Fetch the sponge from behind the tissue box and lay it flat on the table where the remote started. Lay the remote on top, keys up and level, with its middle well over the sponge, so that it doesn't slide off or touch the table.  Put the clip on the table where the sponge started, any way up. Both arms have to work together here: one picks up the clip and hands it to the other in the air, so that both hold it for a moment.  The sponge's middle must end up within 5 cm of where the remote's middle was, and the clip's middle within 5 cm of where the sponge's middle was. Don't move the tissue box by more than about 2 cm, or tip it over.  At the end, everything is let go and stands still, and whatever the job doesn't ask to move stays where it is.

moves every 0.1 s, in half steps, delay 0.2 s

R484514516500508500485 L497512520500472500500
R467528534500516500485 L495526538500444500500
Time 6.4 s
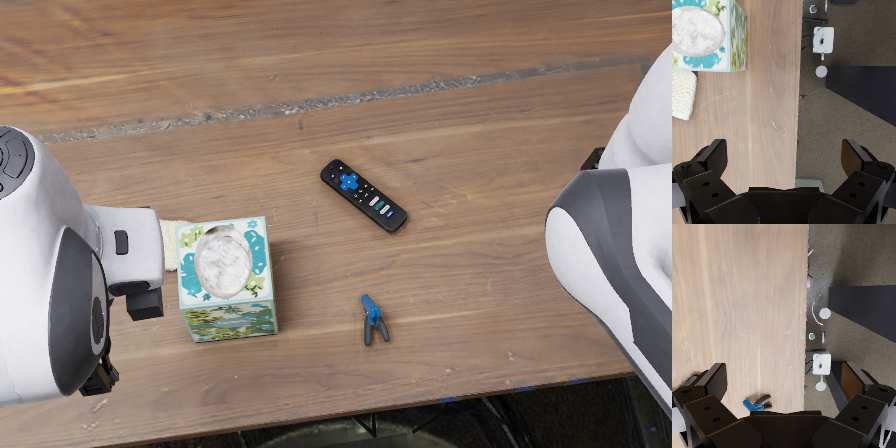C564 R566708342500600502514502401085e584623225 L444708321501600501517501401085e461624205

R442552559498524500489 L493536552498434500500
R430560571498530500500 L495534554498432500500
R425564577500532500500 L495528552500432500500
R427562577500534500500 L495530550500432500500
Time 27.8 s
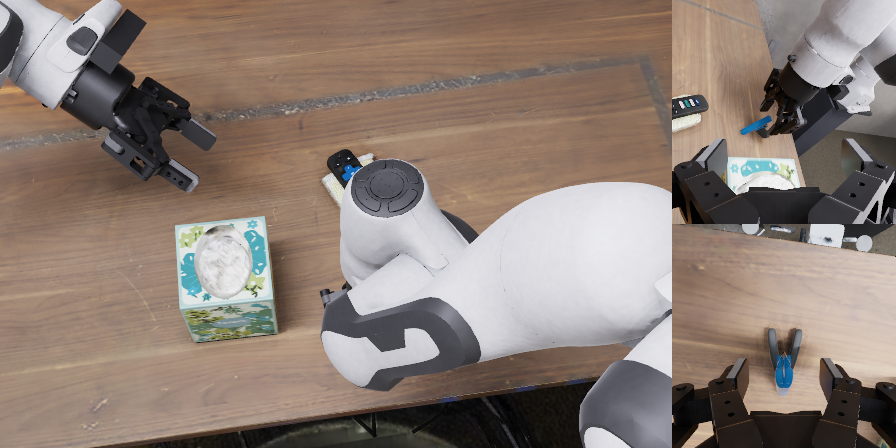C564 R513770349500600500404500473054e560623286 L464717373578550463490450414085e406650284

hold
hold
R500500500500500500460 L500500500500500500469
R498500500500500500460 L500500500500500500469
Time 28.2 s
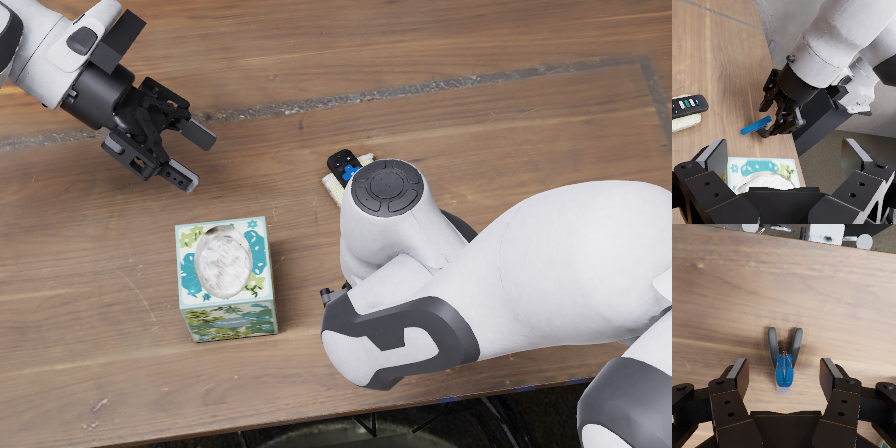C564 R513770350500600500404500473054e560624286 L464717373578550463490450414085e406650284

R498500500500500500460 L500500500500500500473
R500500500500500500460 L500500500500500500482
R500500502500500500469 L500500500500500500491
R500500500500500500478
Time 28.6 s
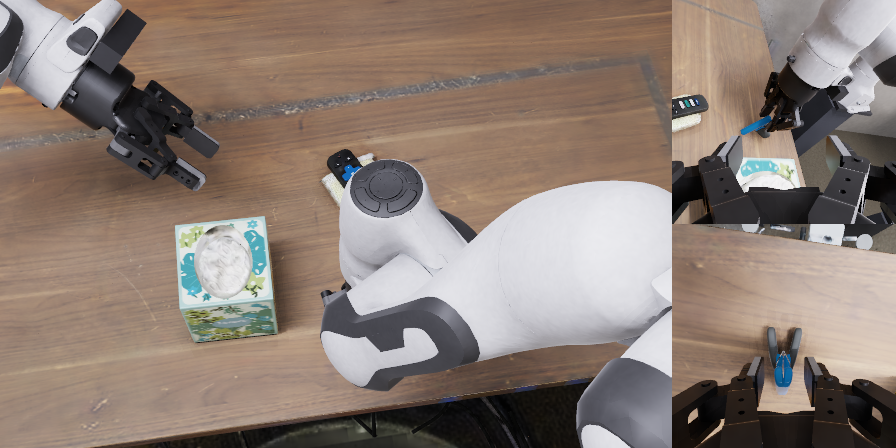C564 R512770350500600500404500473022e560624286 L464717373578550463490450414054e406650284

R500500500500500500487
R500500500500500500487
R500478500501496504487e503490476
R500456500505492507490e516482458
R496438499517474521490
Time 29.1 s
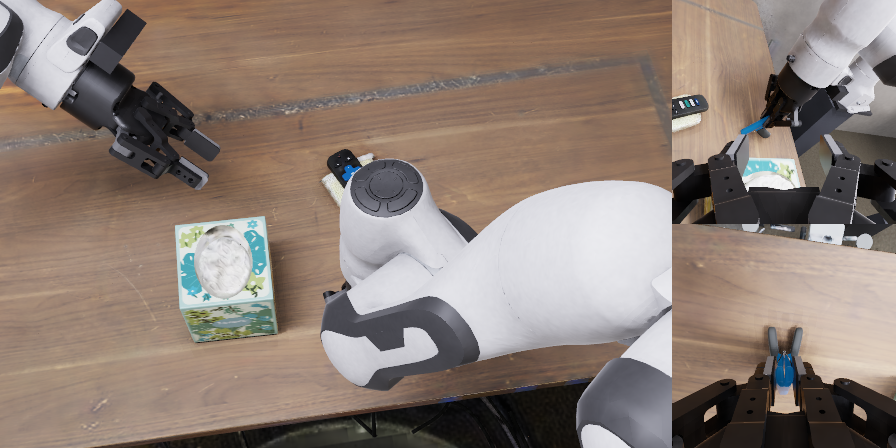C564 R513769350500600501404500472013e561623284 L464717373578550463490450414054e406650284

R500440500526456532490
R505448505529452538490
R501446510531448539490
R489432519536442543490e530488456 L523508491514500498500
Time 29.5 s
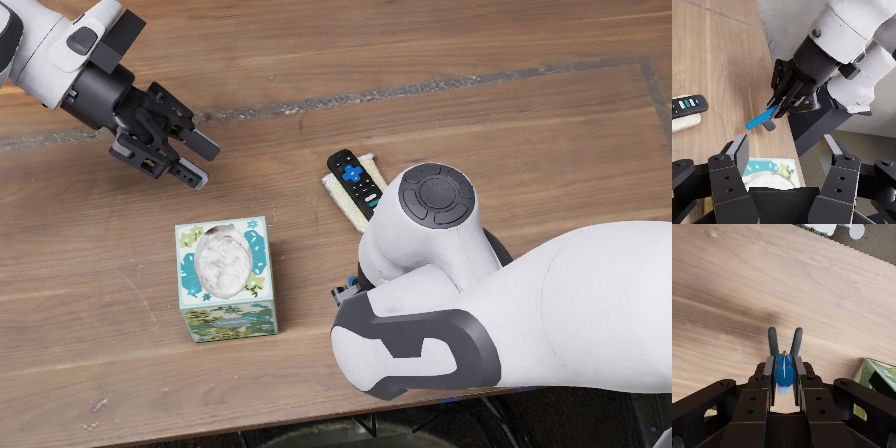C564 R512758351482598512414490450013e566619275 L464717373578550463490450414054e406649283

R495424520544434550490e542488455 L549516482529500496500
R498416526551426555490e552490459 L571524469537498497500
R494406531556416564490e557490463 L573524468541498496500
R484396540563410571490e558492476 L571524471541498496500
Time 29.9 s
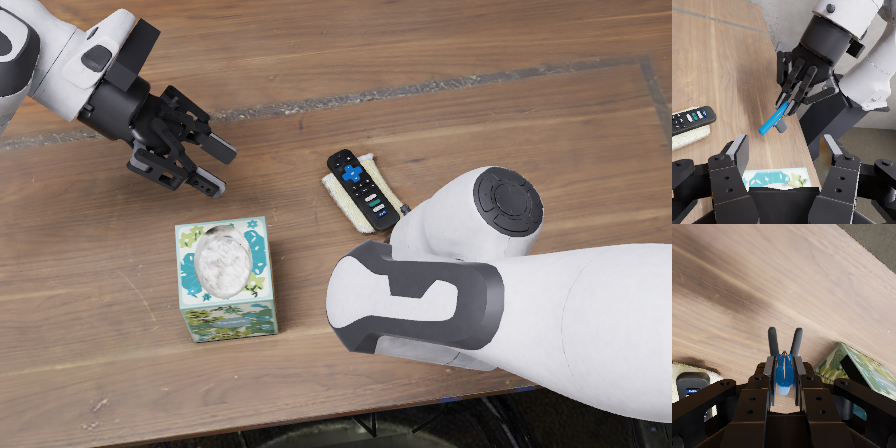C564 R512751353464592516430484431013e570618270 L473720371579554471489467406054e407645278

R481388552568404578490e550496491 L569522471539498495500
R478388558570410578490e538500505 L555516479533498496500
R479388562568416578490e525502522 L541510483525498497500
R484406554556440562490e517502521 L517502494512500498500
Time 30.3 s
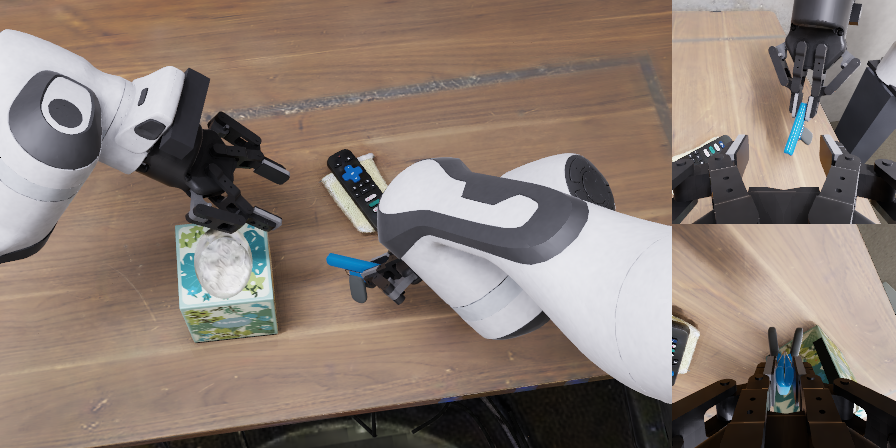C564 R511744355439579511461483409013e574617269 L487725365581557488489495401054e409637269

R492434541541464542490e508502515 L504498499
R499470522521486521490 L499494504
L500496502
R493504495
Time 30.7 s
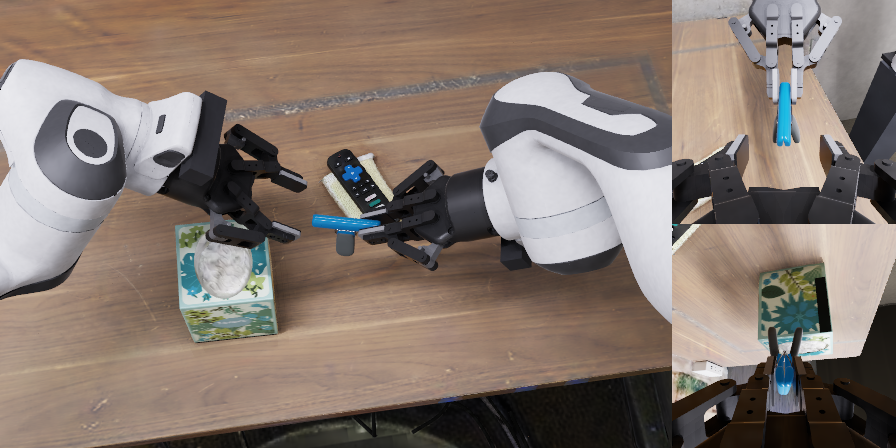C564 R510732363418556509489500401013e577617271 L489726364581558492490500401054e409636266

R500498502
hold
hold
hold
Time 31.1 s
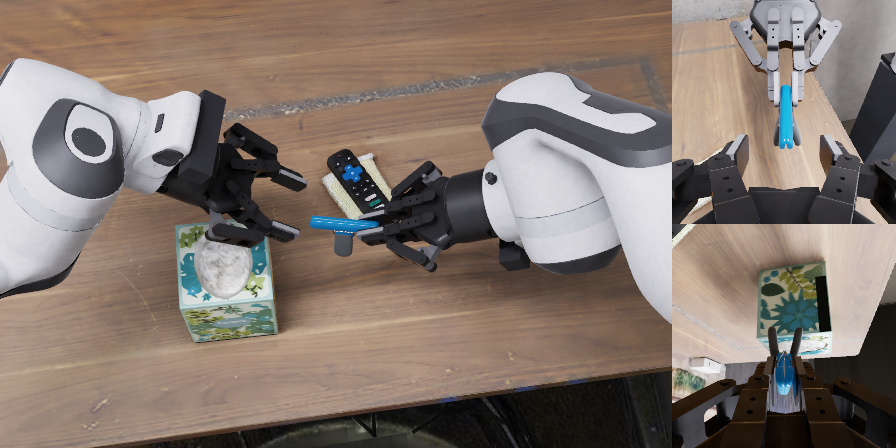C564 R509732362418556509489500401013e577617271 L489725364582557491489500401054e409636267

hold
L517512496
L531524494
L539532493
L535528497
L522518499
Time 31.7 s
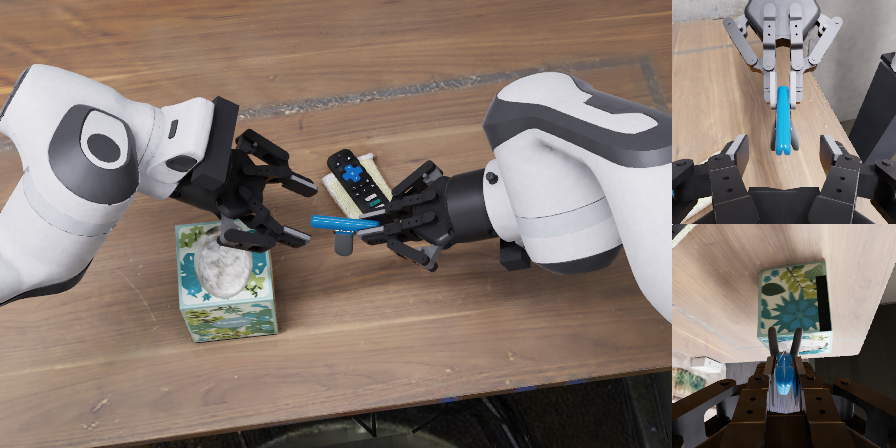C564 R509732362418556509489500401013e577617271 L494729363581557491489500401054e409637269

L516514500
L508506501
hold
hold
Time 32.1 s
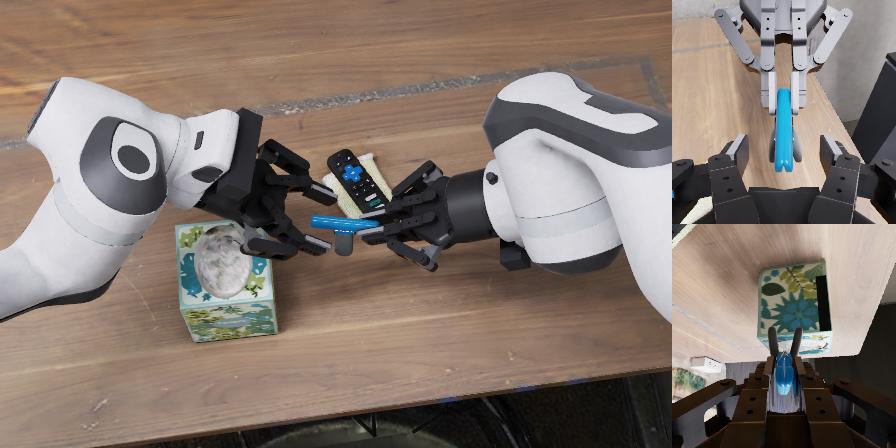C564 R509732362418556509489500401013e577617271 L498732363581557491489500401054e409638271

hold
hold
hold
hold
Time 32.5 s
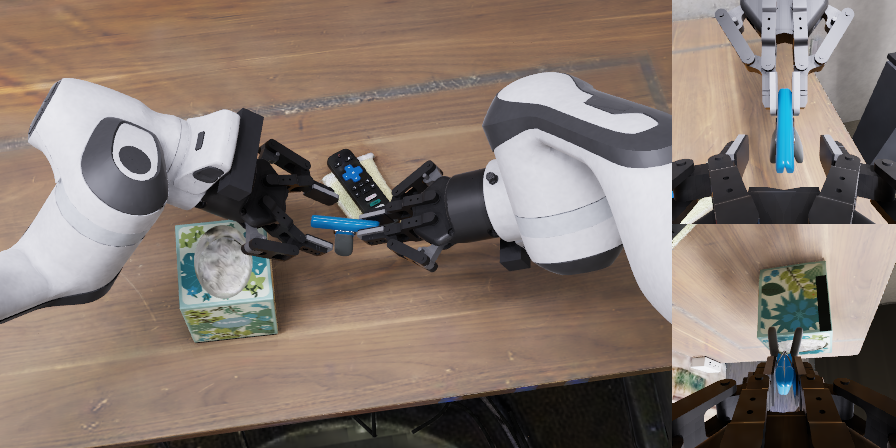C564 R509732362418556509489500401013e577617271 L498732363582557491489500401054e409638271

L500500500500500500460
L500500500500500500460
L500500500500500502460
L500500498500500502460
L500500498500500500468
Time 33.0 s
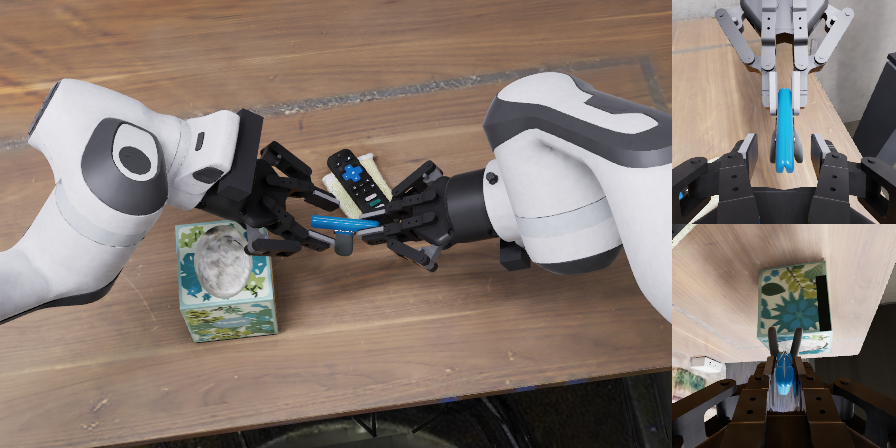C564 R509732362418556509489500401013e577617271 L498732363582557491489500401032e409638271

L502500500500500500477
L500500500500500500486
L500500500500500500487
L500500500500500500487
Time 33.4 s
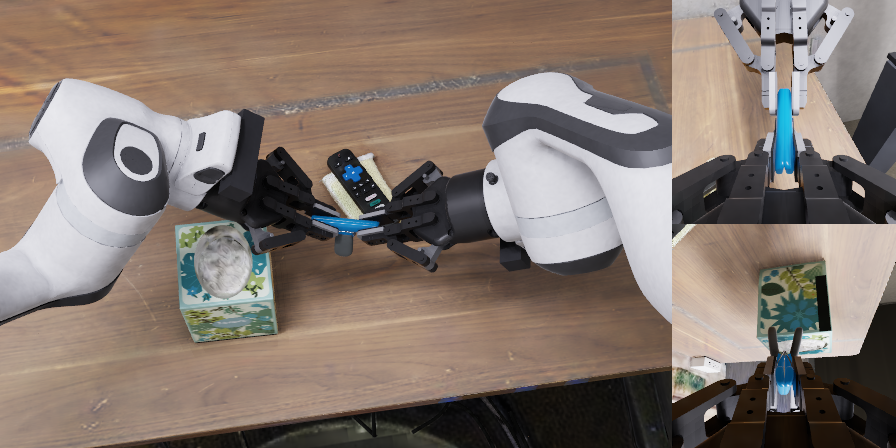C564 R509732362418556509489500401013e577617271 L498732363581557491489500401013e410638271

L500500500500500500487
R500500502500500500540
R500500502500500500540
R500500502500500500539
R500500500500500498531
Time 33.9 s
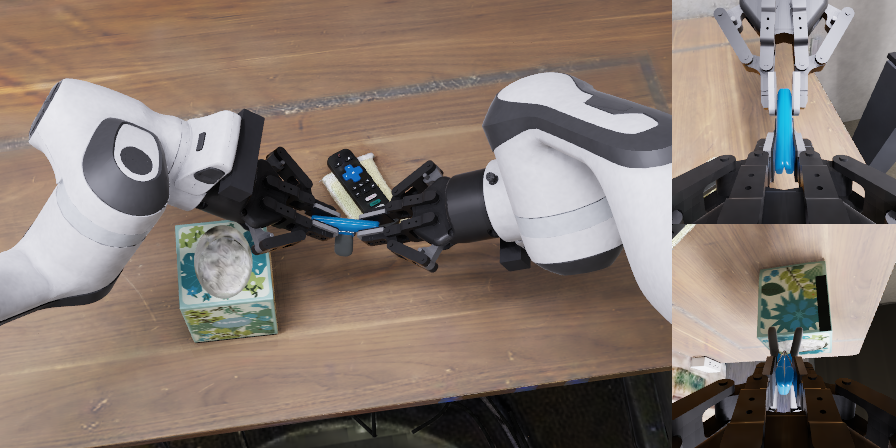C564 R509732362418556509489500401023e577617271 L498732363581558491489500401013e410638271

R517490496498500498522
R533478494498500500513
R555460493500500500505
R564456491
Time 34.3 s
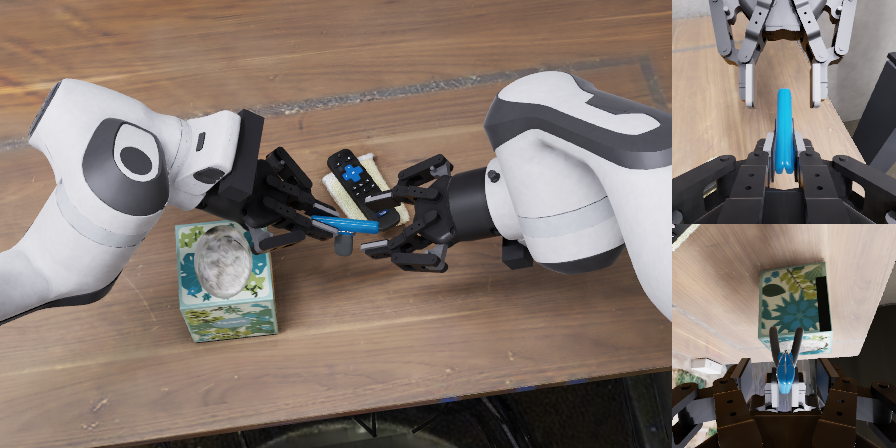C564 R512730362418557509489500401054e579617268 L498732363581557491489500401013e410638271

R560460490 L475498507501500510490
R552464489 L450494513503500523490
R542476492 L414486523505500539490
R531478494 L402482525504500547490
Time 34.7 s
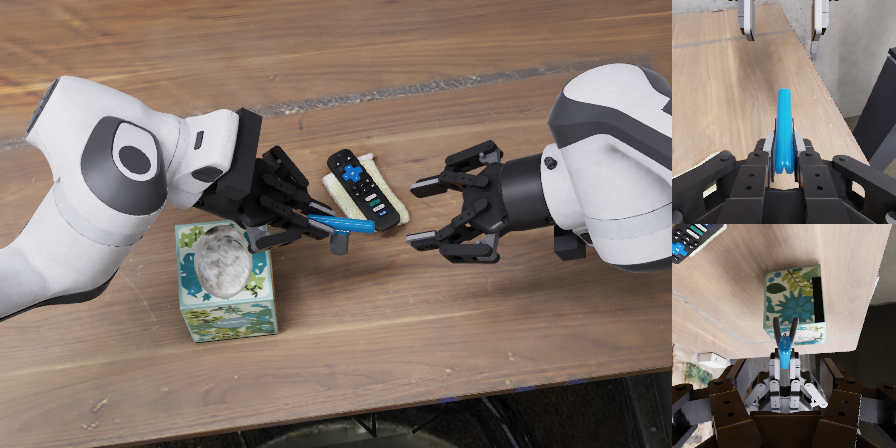C564 R524721361418557509489500401054e586617259 L493732365577564493490501401013e414635269

R515490496 L391482528503500551490
R504498499 L387484529503500549490
L385486529503500551490
L387486529503500551490
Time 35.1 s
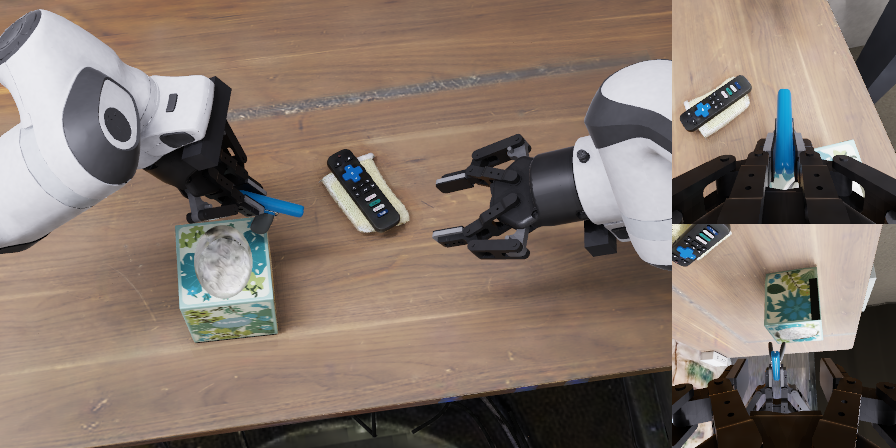C564 R529718360418557509489500401054e588617256 L470729371549587496490501401013e428625265

L391486531503502551490
L389486531505500551490
L399522527504500541490
L414556523504500531490
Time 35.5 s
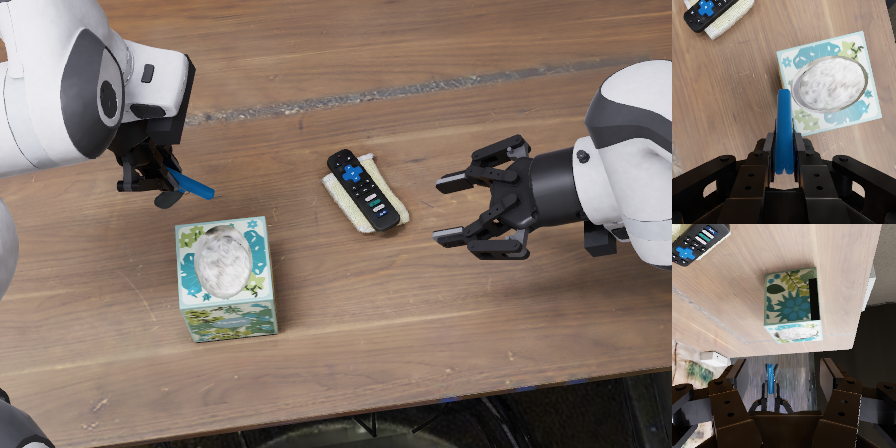C564 R528718360418557509489500401054e588617256 L445726377513599499489500401013e436623266

L456598514500500512490
L483612510
L500602502
L500590502
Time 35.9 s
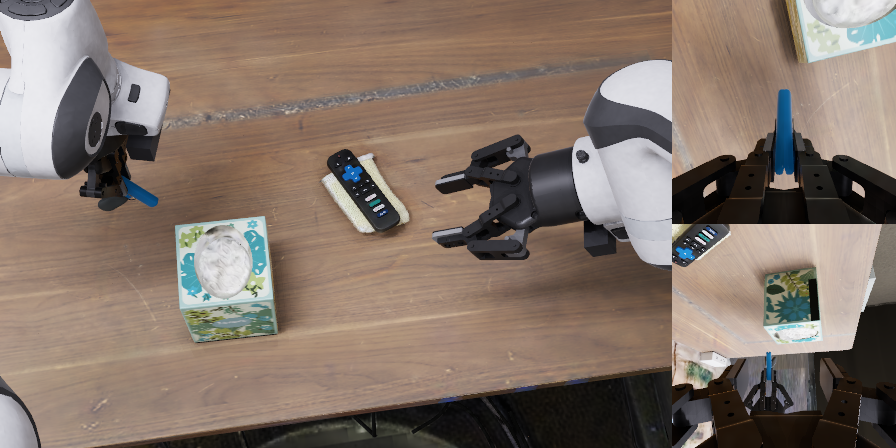C564 R528719360418557509489500401054e588617256 L435744380501600499489499401013e430628272

L498576502
L497572504
L497556504
L497544504
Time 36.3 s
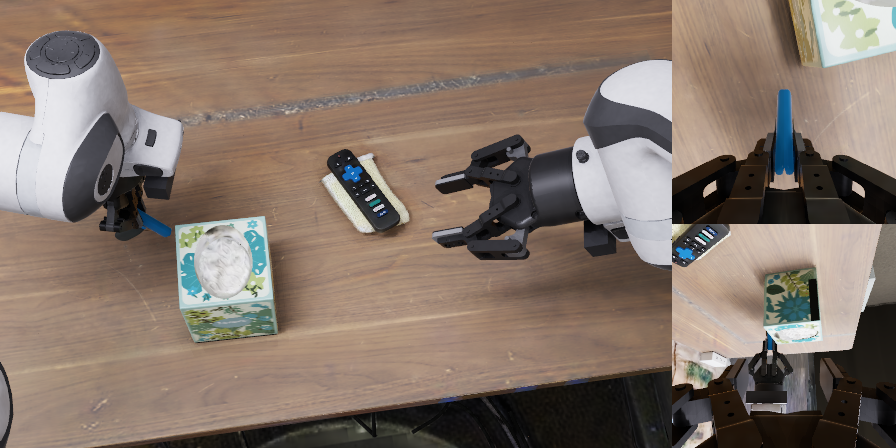C564 R528719360418557509489500401054e588617256 L435762379501600500489500401013e424635280

L497528504
L497522504
L495510503
L495502505
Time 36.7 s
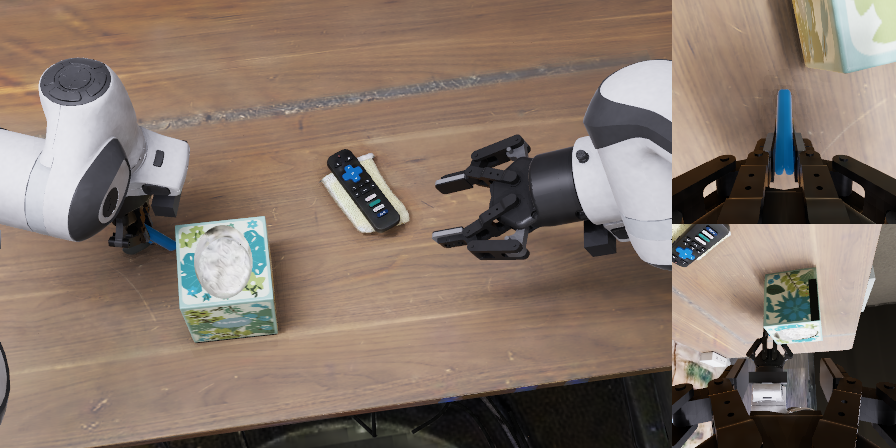C564 R528719360418557509489500401054e588617256 L435770379500600500489500401013e421639284

L495496505
L497496504
hold
hold
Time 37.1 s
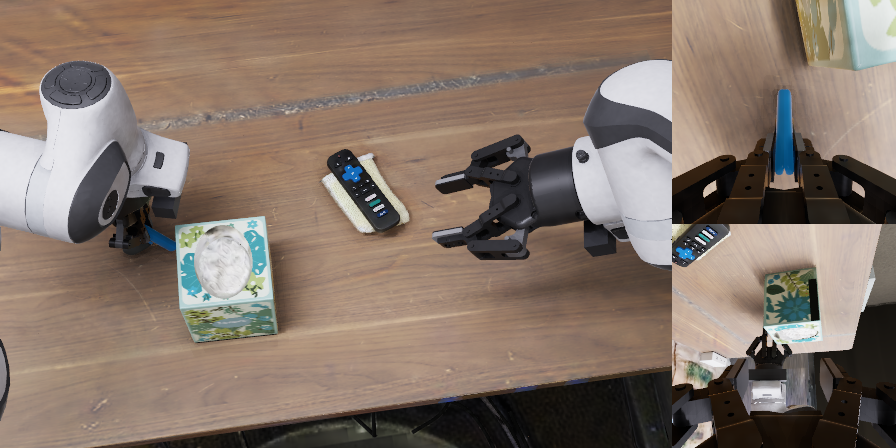C564 R528719360418557509489500401054e588617256 L435770380500600500489500401013e421639285

L496498501
hold
hold
hold
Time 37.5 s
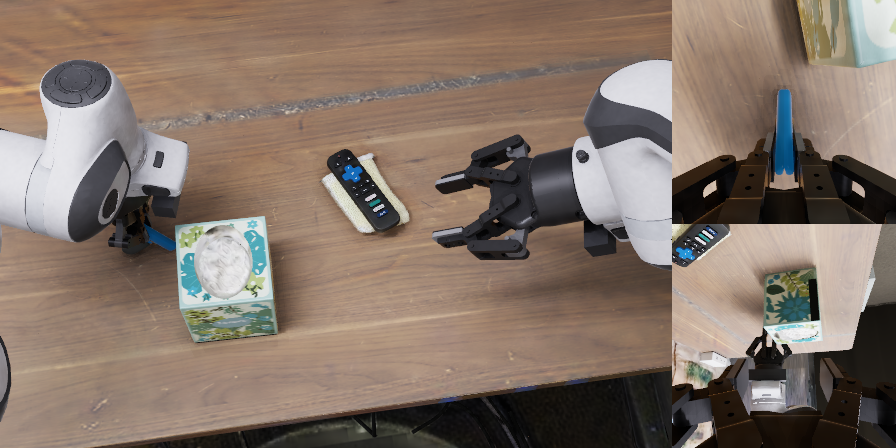C564 R528719360418557509489500401054e588617256 L435770380500600500489500401013e421639285

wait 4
L500500500500500500540
L500500500500500500540
L500498500500500500539
L500498500500500500531
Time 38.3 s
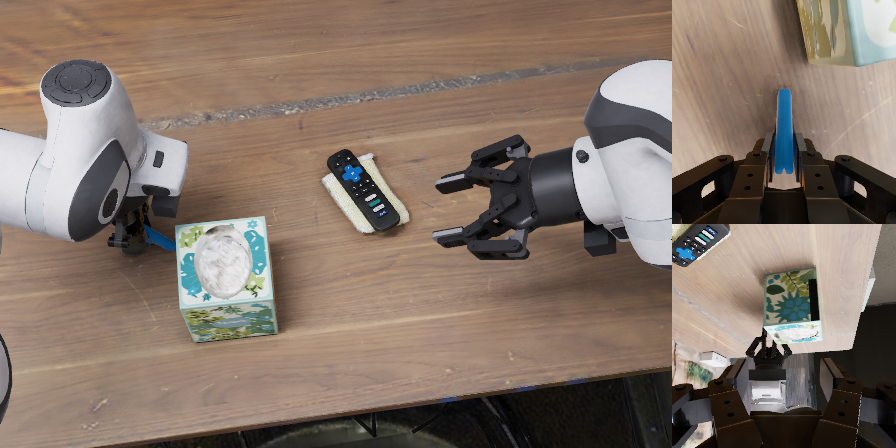C564 R528719360418557509489500401054e588617256 L435770380500600500489500401023e422639285

L500472498500500500522
L502444498500500500514
L500416498500500500506
L501412496
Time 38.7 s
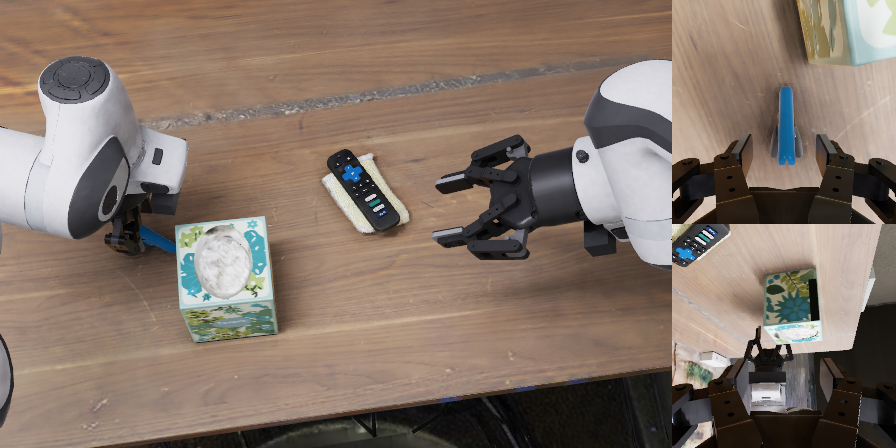C564 R528719360418557509489500401054e588617256 L435765380500600500489500401054e424637282

L501434496
L501450496
L500478498
L498494500
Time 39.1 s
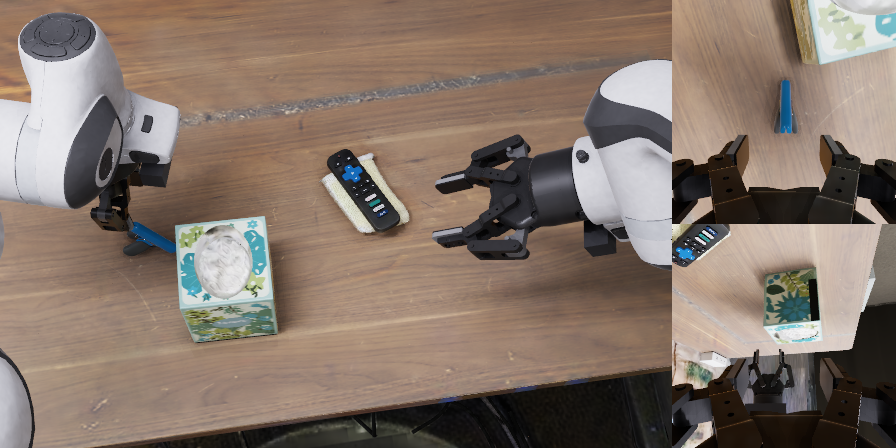C564 R528719360418557509489500401054e588617256 L435750380499600500489500401054e429630276

L500504500
hold
hold
hold
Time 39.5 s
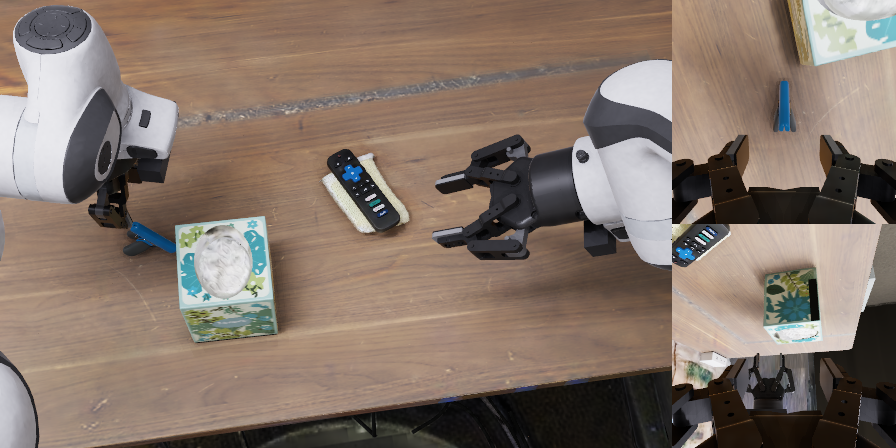C564 R528719360418557509489500401054e588617256 L435749379500600500489500401054e429629275

hold
hold
hold
hold
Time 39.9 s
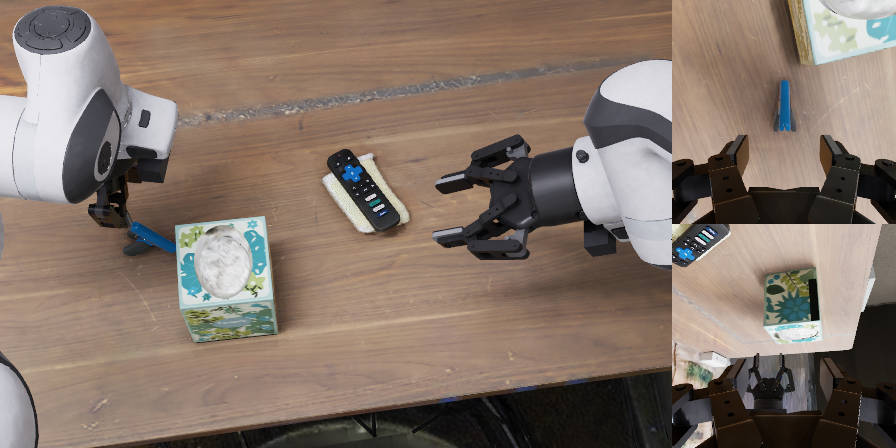C564 R528719360418557509489500401054e588617256 L435749380500600500489500401054e429629275

hold
hold
hold
hold
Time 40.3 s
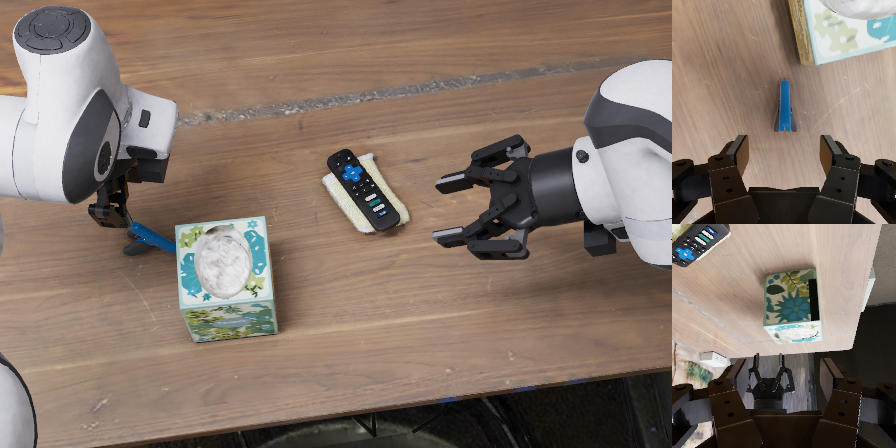C564 R528719360418557509489500401054e588617256 L435749380500600500489500401054e429629275

hold
hold
hold
hold
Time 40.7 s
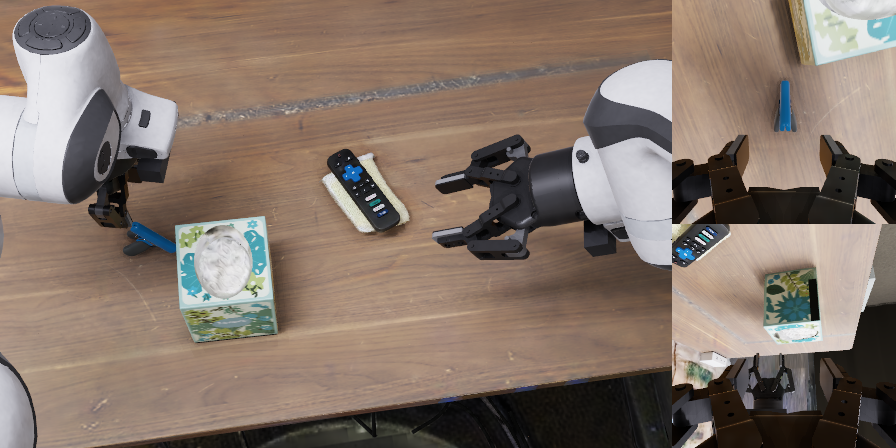C564 R528719360418557509489500401054e588617256 L435749380500600500489500401054e429629275

done
